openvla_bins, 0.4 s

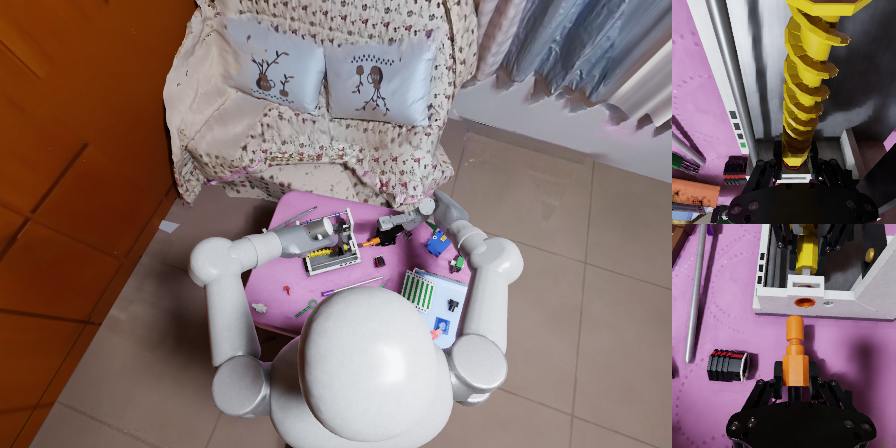R 160 63 1274, -66 47 58, -31 -88 35, 24. L 27 89 1264, 34 28 90, -26 -89 37, 24. Camera 1262, -2 -37 -93

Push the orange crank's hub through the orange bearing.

120 128 132 127 131 135 0 128 128 128 128 128 128 0
